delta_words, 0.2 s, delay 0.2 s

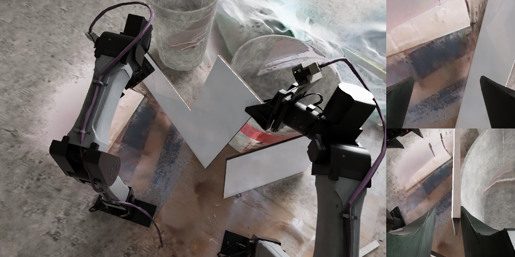R 178 482 280, -65 28 70, 75 35 55, 32. L -170 592 418, -38 83 41, 69 -4 72, 87. Camera 844, 4 91 41, 100 -5 0

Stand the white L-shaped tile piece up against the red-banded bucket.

R right 13 up 8 away 1 tipaway 1 cw 2 tipright 1 open 1 L left 4 up 6 away 4 tipaway 2 ccw 2 open 1
